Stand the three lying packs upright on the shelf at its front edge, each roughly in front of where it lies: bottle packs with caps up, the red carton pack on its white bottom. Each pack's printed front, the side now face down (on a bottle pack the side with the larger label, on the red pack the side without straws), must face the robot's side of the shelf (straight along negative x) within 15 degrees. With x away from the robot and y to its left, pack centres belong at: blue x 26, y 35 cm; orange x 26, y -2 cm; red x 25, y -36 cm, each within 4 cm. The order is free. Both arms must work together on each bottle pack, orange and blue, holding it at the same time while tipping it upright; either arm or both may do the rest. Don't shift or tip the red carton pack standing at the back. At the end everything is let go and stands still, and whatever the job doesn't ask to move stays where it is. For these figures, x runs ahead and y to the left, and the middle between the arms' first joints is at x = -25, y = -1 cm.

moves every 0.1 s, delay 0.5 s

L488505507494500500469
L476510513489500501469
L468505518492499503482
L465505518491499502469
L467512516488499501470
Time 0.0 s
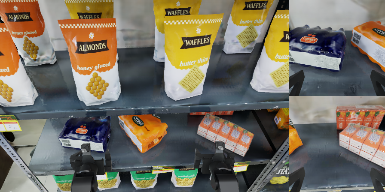C543 R561686367497536593600503502099e575697250 L448683364497533594600499503100e439697248

L468509517490498503483
L467508517491499502475
L467510516490500501475
L463511515490498502486
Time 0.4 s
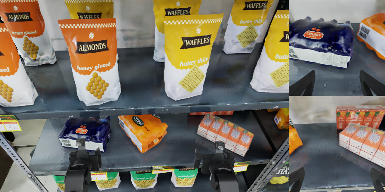C543 R561686367497536593600503502100e575697250 L441687368499546589600498503061e434696254

L463509515494498502492
L466510514496499501491
L465512511496499501500
L474507507497498501500
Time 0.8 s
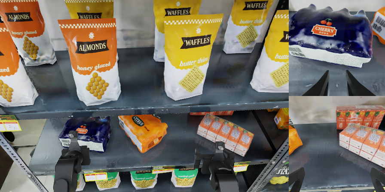C543 R561686367497536593600503502100e575697250 L431692373499559581600498502016e426693262

L479505505
L483504506
L479503505
L480501504
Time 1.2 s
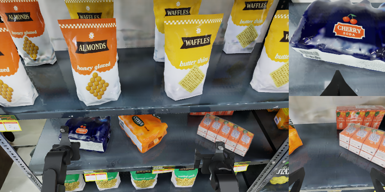C543 R561686367497536593600503502100e575697250 L419696379499566575600499503000e419689267

L484500503
L487500503
L487500503
L487499503
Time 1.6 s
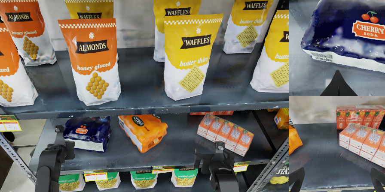C543 R561686367497536593600503502100e575697250 L412699381498568574600499504000e415687269

L487499503
L488498503
L491498502
L493497501
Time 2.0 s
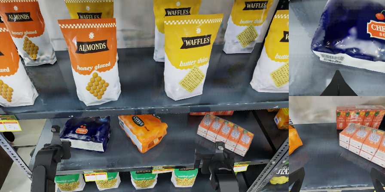C543 R561686367497536593600503502100e575697250 L408700382498568573600499504000e413685270

L495496501
L495496500
L495496501
L496496500
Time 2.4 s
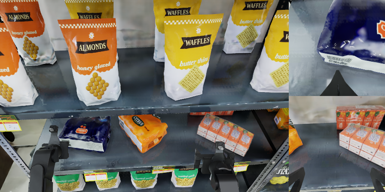C543 R561686367497536593600503502100e575697250 L406701382498568573600499504000e412684270

L498497500
hold
hold
hold
L504500510
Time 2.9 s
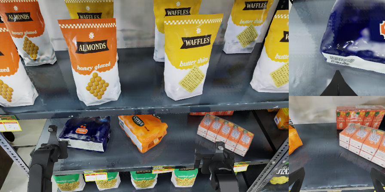C543 R561686367497536593600503502100e575697250 L405701383497568573600499504000e412684270

L508500520
L508500521
L507504514
L506508512498501498500
L506507514497501497500
L506506517498501497500
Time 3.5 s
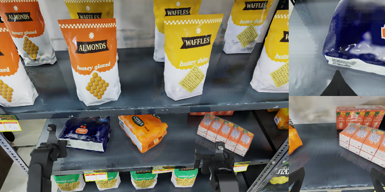C543 R561686367497536593600503502100e575697250 L404700385497567574600500505000e411684272

L506506518498501497500
L507506519498501497500
L508506519498501497500
L510506519498501496500
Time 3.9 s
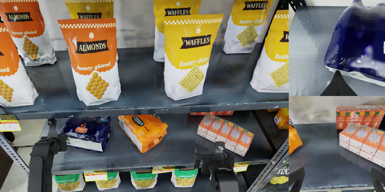C543 R561686367497536593600503502100e575697250 L403699390496567574600499506000e411681278

L511505520498501496500
L513506520498501496500
L515506520498501497500
L518506520497501496500
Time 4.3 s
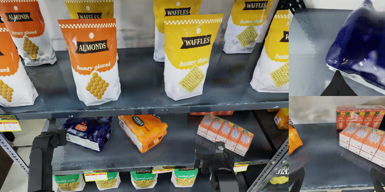C543 R561686367497536593600503502100e575697250 L401699397498568573600496506000e411678285

L521506520497502496500
L522507521498502496500
L523507520498502496500
L522508513498503498500
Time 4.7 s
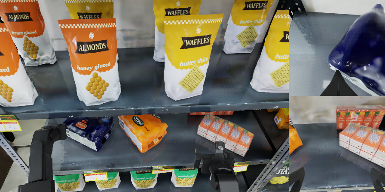C543 R561686367497536593600503502100e575697250 L399699403499569572599493508000e411674292

L523507512498503498500
L523508512498503498500
L524507514498503497500
L523507509499503498500
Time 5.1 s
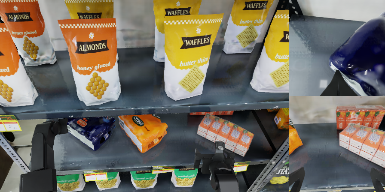C543 R561686367497536593600503502100e575697250 L399698410501570571599489509000e411670299

L523507508499502498500
L524507509499503499500
L525506510498503498500
L525506510498503498500
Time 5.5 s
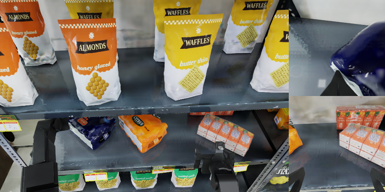C543 R561686367497536593600503502100e575697250 L400699414502571570599488509000e412667303

L525506510499503498500
L524506507499503499500
L523506504499503499500
L523506504499503499500
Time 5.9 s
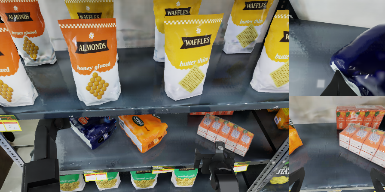C543 R561686367497536593600503502100e575697250 L401699417503571570599487510000e413665306

L523506504499504499500
L523506503499504499500
L522506503499503499500
L520505503
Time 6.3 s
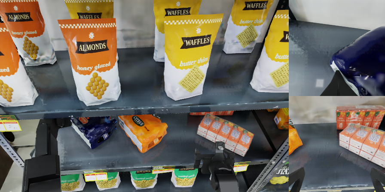C543 R561686367497536593600503502100e575697250 L401699418503572570598486510000e413663308

L516504502
L508503500
hold
L497501499
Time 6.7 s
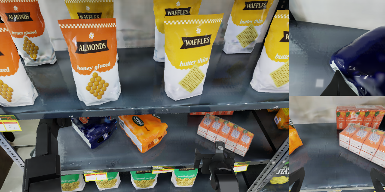C543 R561686367497536593600503502100e575697250 L402699419503572569598486510000e414663308

L497500499
L498501499
L498500499
L498499500
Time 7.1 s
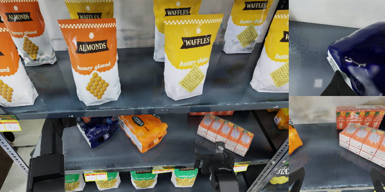C543 R561686367497536593600503502100e575697250 L407700420506572569599485507000e416664308

L498499500
L498500500
L498500500
L498500500
L492486481503495497514
L486473463506490494506
L492471459511489494518
L501474465511489493512
L511474475510492493509
L514478475509492492523
L512481472509490491523
L511488474507492493513
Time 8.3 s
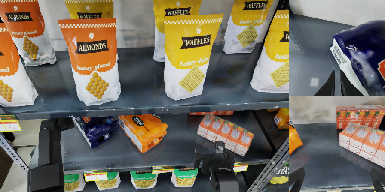C543 R561686367497536593600503502100e575697250 L405696411504570571597479516009e417672301

L514492472506492492524
L512487471508490491523
L511487474507491493512
L513490473506491492522
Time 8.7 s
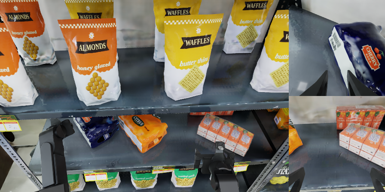C543 R561686367497536593600503502100e575697250 L410689400501562579591467526034e425683289

L512487471508489491521
L510490475507491493512
L514496480506491491513
L515495484507488489513
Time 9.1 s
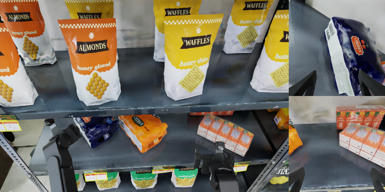C543 R561686367497536593600503502100e575697250 L418687390499555583582454532063e436691280

L525499490508488486511e533504486
L529505496507489485505e528502488
L530508503506491487500
L532508508507490485500
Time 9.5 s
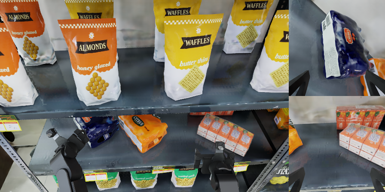C543 R561686367497536593600503502100e575697250 L425685381495548587572441537086e450696273

L533512510507491484500e530496498
Re500500500 L516513506502495490500e501500497
L514511506501496494500
Re500500500 L503508503502495497500e496501497
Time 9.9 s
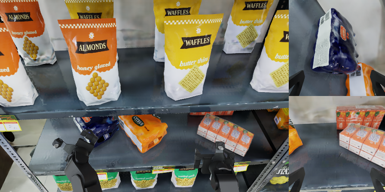C543 R561686367497536593600503502100e575697250 L434685379487539591552425540099e463697270

Re500500500 L503510500499499498500e488503497
L511509503502496495500
L514512507505490490500
Re500500500 L516514505501495491500e498501499
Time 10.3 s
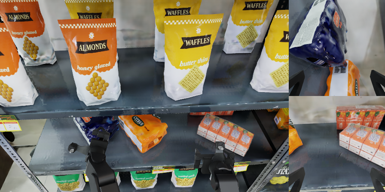C543 R561686367497536593600503502100e575697250 L447687383484533593532412536099e475696270

L510510502e490502500
L494504499
L487505498
L488505498
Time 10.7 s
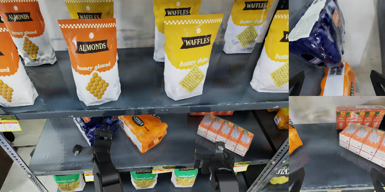C543 R561686367497536593600503502100e575697250 L450688385478528593521408533099e475696269

L488505498
L491504498
L495503498
L498502499
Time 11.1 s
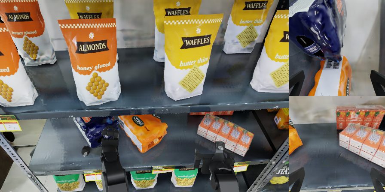C543 R561686367497536593600503502100e575697250 L457690387480529594515406532099e476695270

hold
hold
hold
hold
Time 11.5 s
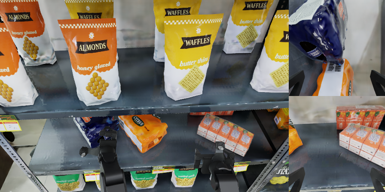C543 R561686367497536593600503502100e575697250 L455690386479529593516407533099e475696269

hold
hold
hold
hold
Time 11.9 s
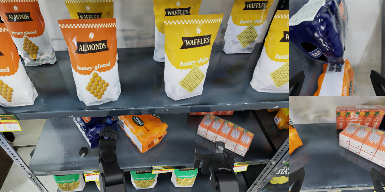C543 R561686367497536593600503502100e575697250 L454691386479529593516407533099e474696269

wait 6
L498500499500506500500
L496500497500511500500
L491498496501509501500
L495494498502504501500e478503497
L501492500e488501500
L504492501
L504494500
L505494500
L504494500
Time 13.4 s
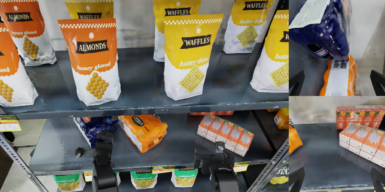C543 R561686367497536593600503502100e575697250 L452693385489531594519407533099e468697267

L504495501
L503498501
L502498501
L502498500
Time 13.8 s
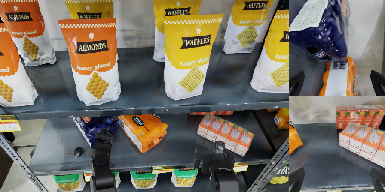C543 R561686367497536593600503502100e575697250 L452692385489530595520407532099e465697267

L502498501
L501499501
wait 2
L501499501e500500501
L504497504502499499500e499500503
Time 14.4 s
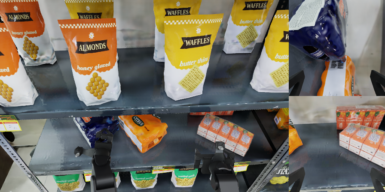C543 R561686367497536593600503502100e575697250 L452691385490529595521407531099e465697267

L508495508504498498500e497499505
L512494511505498499500e495499507
L513494514505497498500e492498511
L514492516506496498500e489498514
L512492516506495499500e487497516
L514497514504494497500e487497516
L514501512503493496500e487496516
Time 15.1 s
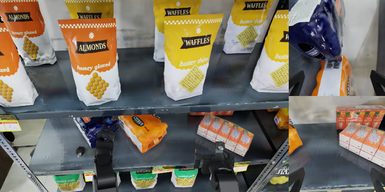C543 R561686367497536593600503502100e575697250 L454690386488526596517405528099e464697268

L513503511502493497500e486496517
L511507508501492497500e486495517
L508510505499491497500e486495516
L506514503497491498500e488495515
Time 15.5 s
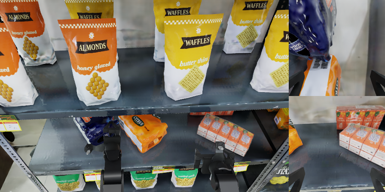C543 R561686367497536593600503502100e575697250 L460686392480517597509402519099e462696272

L503514501497492499500e488495514
L501515500497492499500e489495513
L498515498496492500500e489495511
L498514498496494500500e491496510
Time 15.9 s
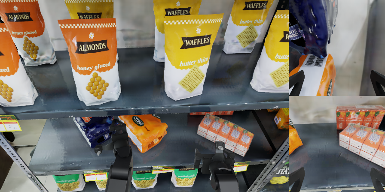C543 R561686367497536593600503502100e575697250 L466687395469516594497401516099e457695278

L497509499497495501500e493496508
L496506501498497502500e495497506
L496502503e496498504
L495501502
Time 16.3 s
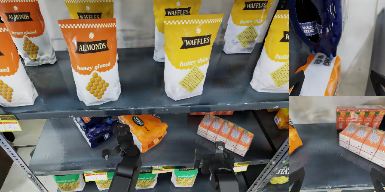C543 R561686367497536593600503502100e575697250 L468692393457522588489402519099e454693282

L494501502
L494500502
L494500502
L496500501
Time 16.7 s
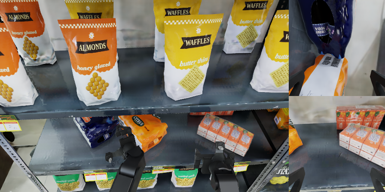C543 R561686367497536593600503502100e575697250 L469695392453525584487403522099e453692285

hold
hold
hold
hold
L496508513
